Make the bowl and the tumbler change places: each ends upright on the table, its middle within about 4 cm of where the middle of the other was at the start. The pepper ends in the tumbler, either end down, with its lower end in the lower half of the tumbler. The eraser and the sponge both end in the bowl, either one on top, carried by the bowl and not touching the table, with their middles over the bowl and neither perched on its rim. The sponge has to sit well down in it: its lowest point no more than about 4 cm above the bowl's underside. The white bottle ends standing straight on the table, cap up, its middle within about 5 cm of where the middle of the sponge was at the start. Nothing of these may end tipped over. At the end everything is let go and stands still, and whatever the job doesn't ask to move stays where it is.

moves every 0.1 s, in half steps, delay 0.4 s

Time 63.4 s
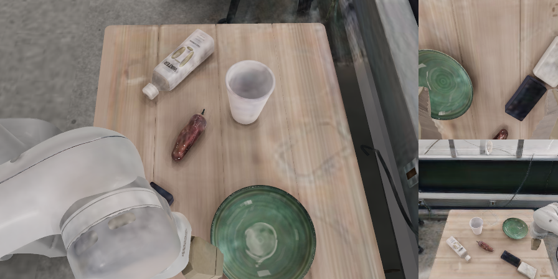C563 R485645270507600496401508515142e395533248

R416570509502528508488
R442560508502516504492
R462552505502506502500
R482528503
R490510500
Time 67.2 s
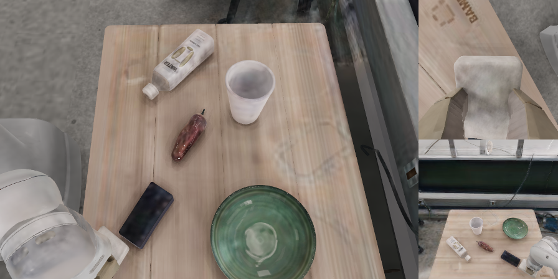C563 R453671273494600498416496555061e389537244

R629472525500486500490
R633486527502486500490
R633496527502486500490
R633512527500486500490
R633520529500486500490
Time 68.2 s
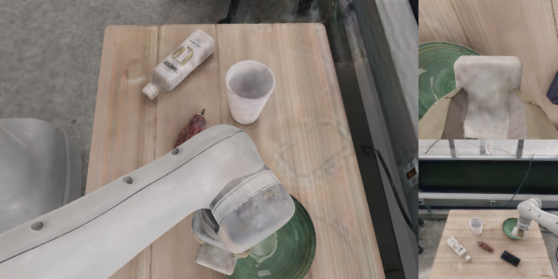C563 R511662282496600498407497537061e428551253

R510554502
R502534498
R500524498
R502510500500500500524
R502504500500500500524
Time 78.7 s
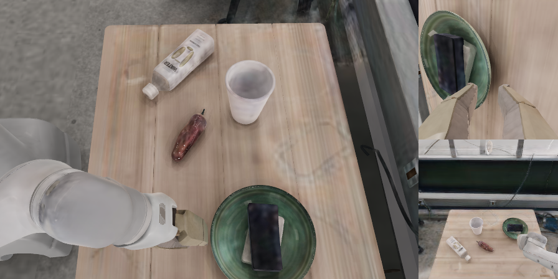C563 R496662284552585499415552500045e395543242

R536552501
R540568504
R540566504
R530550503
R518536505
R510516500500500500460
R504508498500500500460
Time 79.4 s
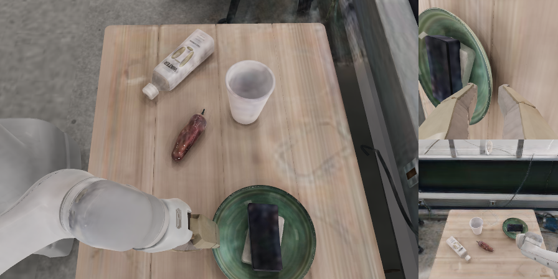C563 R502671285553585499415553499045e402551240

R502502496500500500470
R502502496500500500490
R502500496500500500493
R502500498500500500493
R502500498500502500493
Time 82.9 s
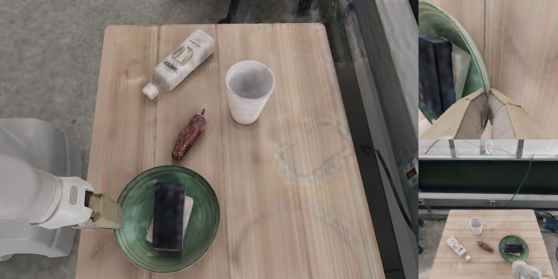C563 R460672294553585499415553499008e377548237

R496506500500500502527
R494508500500500502508
R494508498
R494508498
R494506498
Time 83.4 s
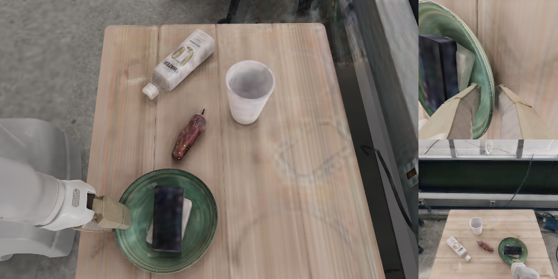C563 R460676295554584500416554499039e378554234

R496504500
R496504500
R498502500
hold
hold
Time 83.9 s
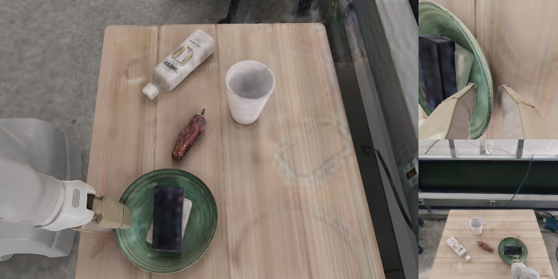C563 R460677295553585500415553499043e378554234

hold
R486478499
R472458499
R474432505
R477418515498500502500
R522422551498500508507
R563432578498500512507
R594444608499496516511
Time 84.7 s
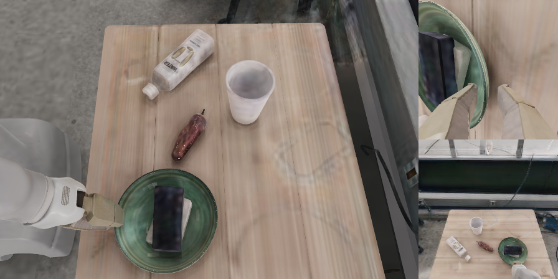C563 R455672295552585500415552500043e375548237

R600454610497496522508
R600462616499496524512
R600466616501498524509
R598470614501498524513
R596470614501498524509
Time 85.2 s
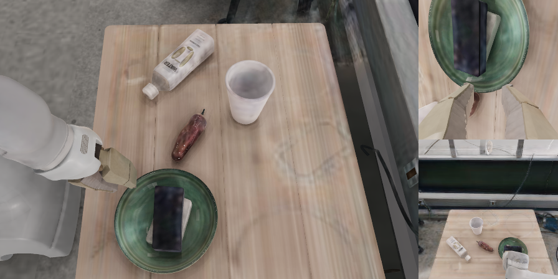C563 R465656311541591498409541500054e388536249

R594472614501498526512
R594474612501498526508
R586482603499498520508
R576490593500498512505
R557506570502498506500
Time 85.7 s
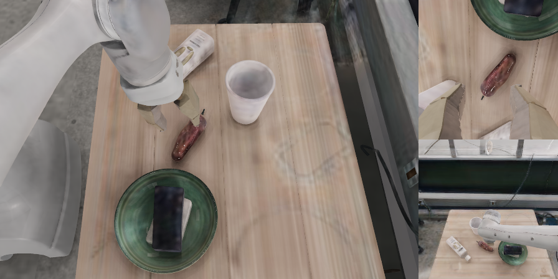C563 R490648337519598496402519499073e427543261

R540518550
R521514521e523500531
R508504506e507490516
R504496498
hold
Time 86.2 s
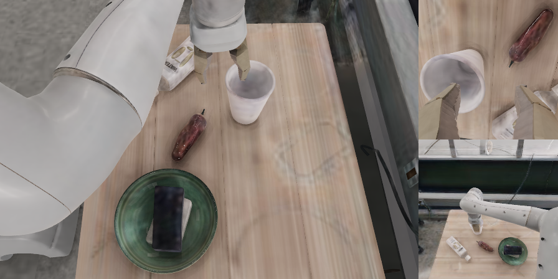C563 R509645358506600497400506498083e451551279

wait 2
R502532502
R502564504500500502500
R500584500
R504584500
R502562498
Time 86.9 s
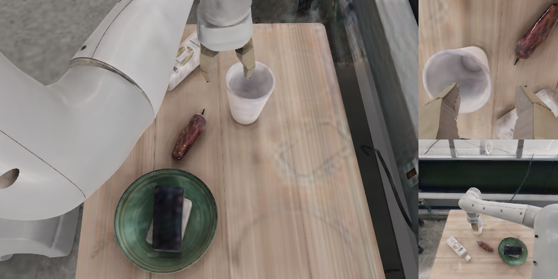C563 R511647360506600497400506498083e454552282

R500542500
R500520500500502500460
R500508500500502500460
R500502498498500500460
R500502498500500500460
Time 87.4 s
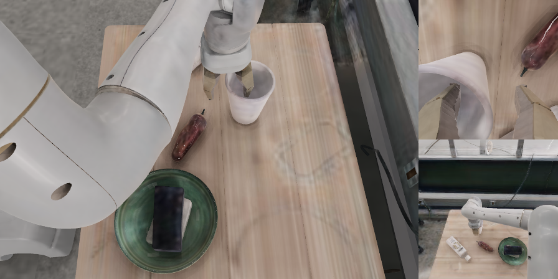C563 R511664361505600497400505498083e458560283

R502502498500500500462
R502502498500500500478
R500502498500500500481
R500500500500500500481
R500500500500500500481
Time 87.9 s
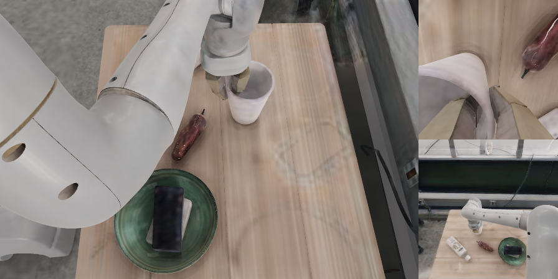C563 R511665361505600497400505498022e459561284

R500480500
R500460500
R502440502
R504434502
R504458502e488468506
R504482502e494480506
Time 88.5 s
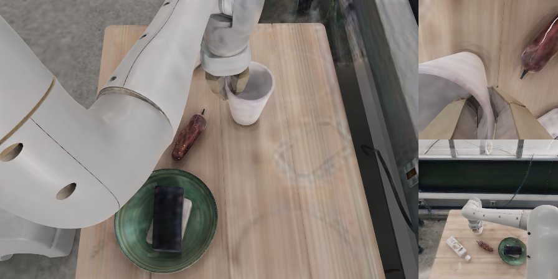C563 R511664360504600496400504498020e459560284

R502496500
R498498504
hold
hold
hold
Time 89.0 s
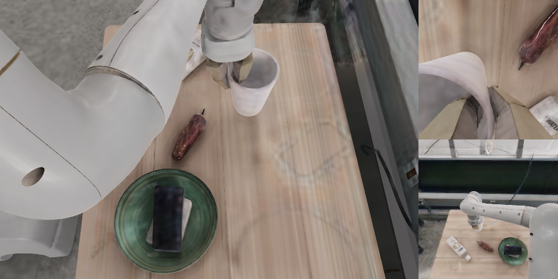C563 R512655360505600497400505499020e456554283

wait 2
R501498478500502500490
R504498454
R509498412500518500490
R510498386500530500490
R513498366498540500490
R511496360498546500490
R513496358500548500490
R515496358500548498490
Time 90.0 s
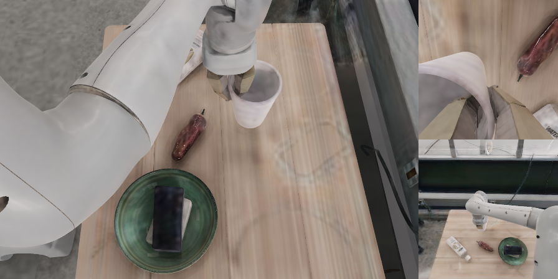C563 R513654349504600497400505506020e451553278

R513504360500546498490
R511510364500546500490
R508528388500534502490
R505544410500522502490
R502548450500510500490
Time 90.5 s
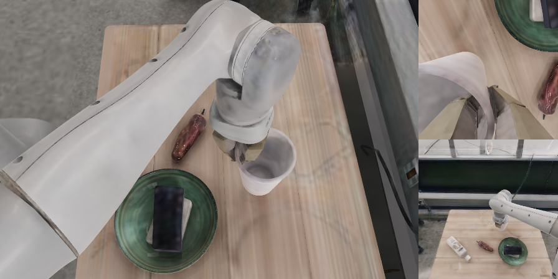C563 R516654315503600494411505544020e439551263

R501544474
R500532494
R498524496
R498514496500502500540
R498508496500502500540
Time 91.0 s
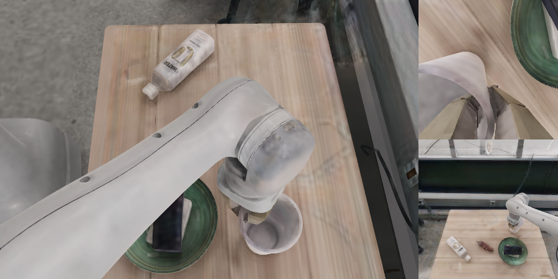C563 R519661293502600494422505562020e435555256

R498504496500500500540
R498502496500500500523
R500502496500500500509
hold
hold
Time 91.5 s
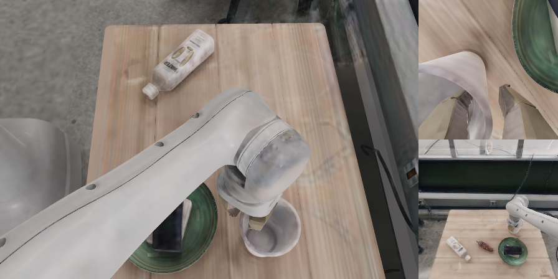C563 R519665293502600494423505563053e435557255

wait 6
R498478502
R496454504
R494422510
R493404514
R482428547496498504500
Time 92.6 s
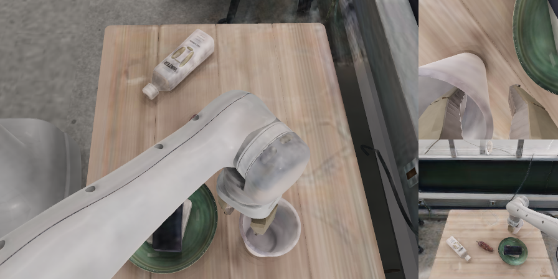C563 R518665292502600494423505563069e435556255

R471460581492496506500
R459498617490490512500
R457518624485490515500
R455534630483488517505e583496591
R455540632483486517505e586498603
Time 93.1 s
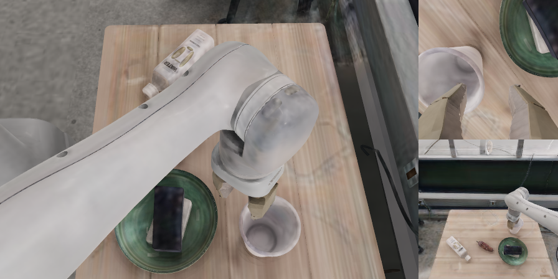C563 R515649298500600492423505563069e433549259

R459540625483488517500
R457544624483488519500
R460548607487490516500e570516609
R466546595492492512500e554506604
R478540561492494506500
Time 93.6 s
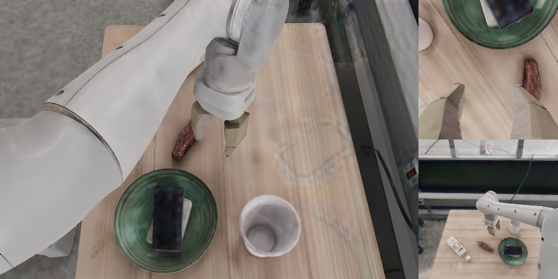C563 R504655328487597478418502557073e449548278

R482540545
R489524518
R496508504e503492516
Re500488512
hold
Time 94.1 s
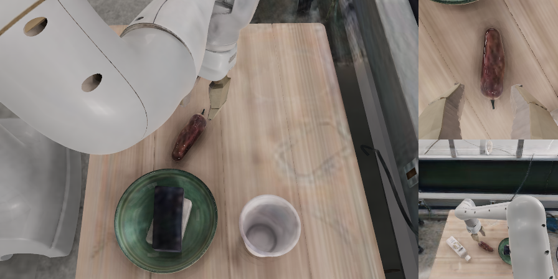C563 R496667350479593469415498553073e464552299

hold
hold
hold
hold
hold
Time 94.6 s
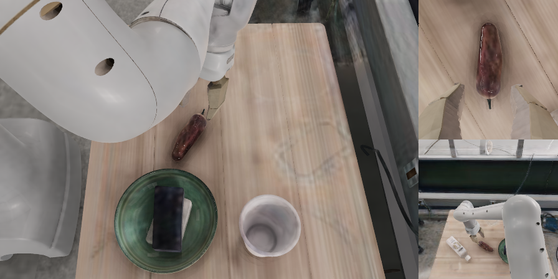C563 R496669352479593469415498552073e465553302

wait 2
R498526500
R498554502
R496566500
R498564500e519522525
R498548498e515512525
R498532498
R498516500500500500460
R500506500500500500460
R502502500500500500460
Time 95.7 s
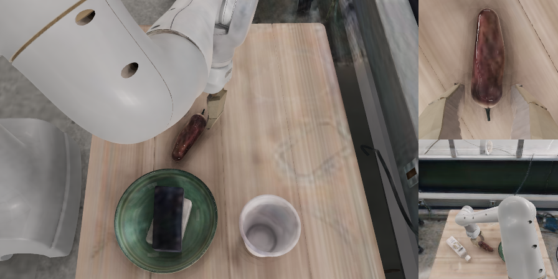C563 R495681352479593469415498552073e468557305

R502502500500500500467
R500502500498500500471
R500502500498500500471
R502500500500500500471
R502468500
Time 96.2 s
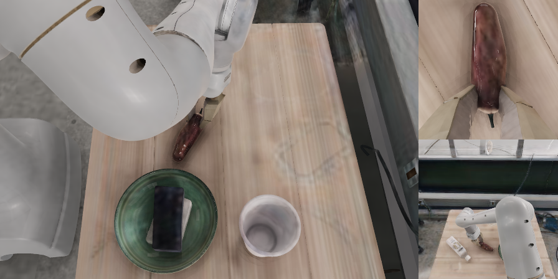C563 R495683352479593469415498552038e469558307

R500436498
R502412502
R502406502
R502442502e478456501
R502478502e490476506
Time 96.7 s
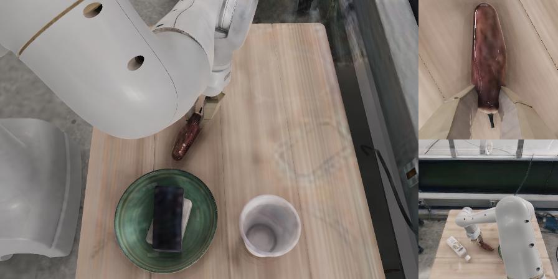C563 R495680352478592468415498552037e468557307

hold
hold
hold
R504480488500500500490
R511462478502502498490
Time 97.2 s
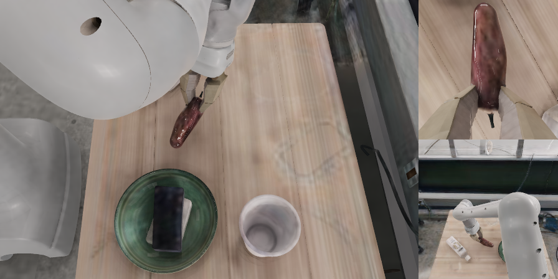C563 R495666352479593469415498552037e463547305

R524432459513508486490
R530408447523512479490
R534392437533516467490e376412389
R534390437542520458490e350414382
R537390423546522456490
R539396415546522456490
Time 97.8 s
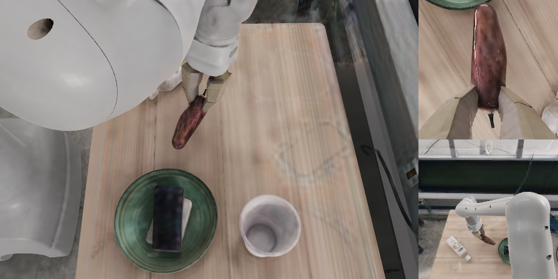C563 R498657347483595475416499554037e456541297

R542410404544524458490
R544420398544524458490
R546440390544524460490
R549456384546524460490
R553478380546524462490
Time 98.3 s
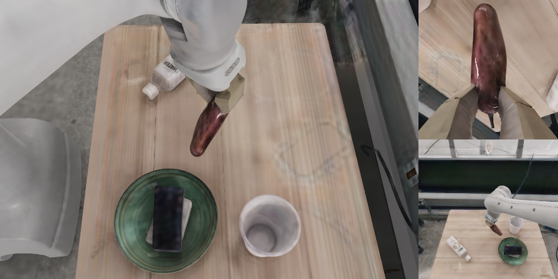C563 R509630331519597515427504568037e421525270

R553492376543524464490
R544506394533518475490
R538514407523512485490
R530520439512506490490
R518530459508504498490
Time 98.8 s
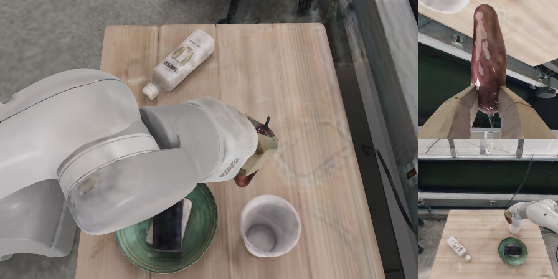C563 R523615305558570543441499581037e396530252

R509518484
R504504496
hold
R502496500
R502496500
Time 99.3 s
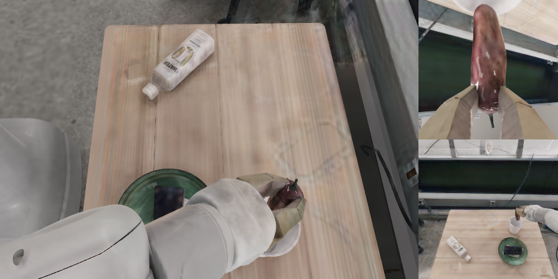C563 R530619287567557547446494584037e392547239

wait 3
R500520500
R498540500
R496578500
R498602500
R496610504
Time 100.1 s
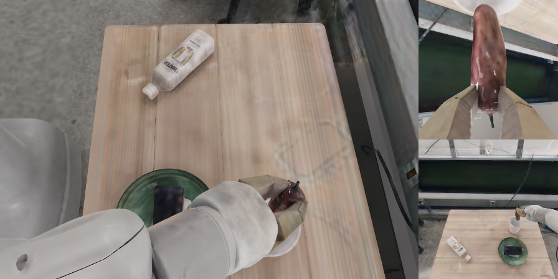C563 R531619287568556547447493584037e393548238

R496604504
R496584504
R496566504
R498542504
R498530502
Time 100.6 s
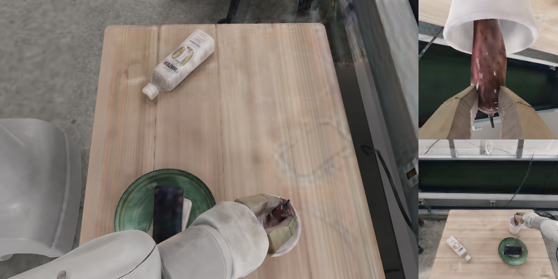C563 R531638286568556547447493585036e397557235

R498516502498500498514
R498508500498500498514
R498504502498498500511
hold
hold
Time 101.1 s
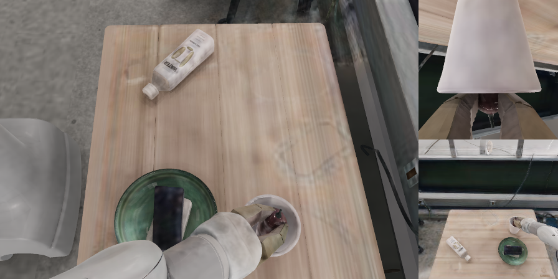C563 R531650287568556547447493585037e401565233

hold
hold
hold
hold
hold
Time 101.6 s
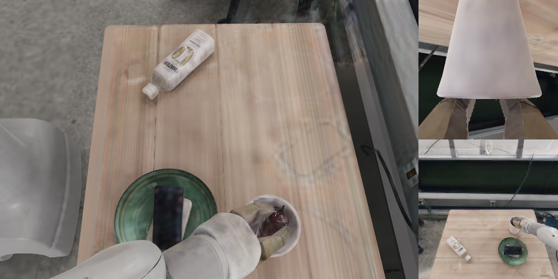C563 R530651287568556547447494584048e401564233

hold
R488482494
R478462487
R455440478498500500500
R437430474494498500500
R407456478476484497500
R386484488460472494500
R382508493452466494500
R388516496446464494500
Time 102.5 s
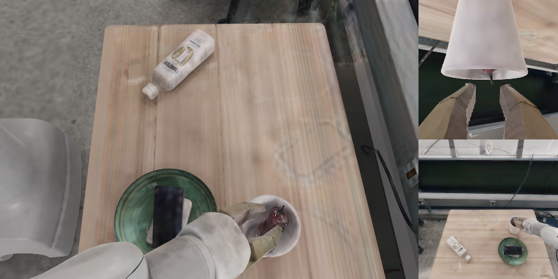C563 R524643285567557547446495584048e393560233

R390524500446464494500
R390526502444462494500
R390528502444462494500
R390528502444462494500
R390530500444462494496
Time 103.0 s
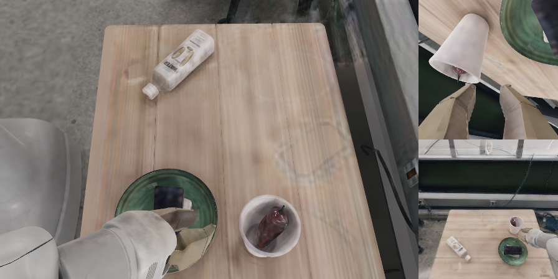C563 R496643285558571540425527560048e374547237

R392530502444462494500
R400532506456468496500
R406536506466476497500
R434538505480488497500
R456540508494496500500
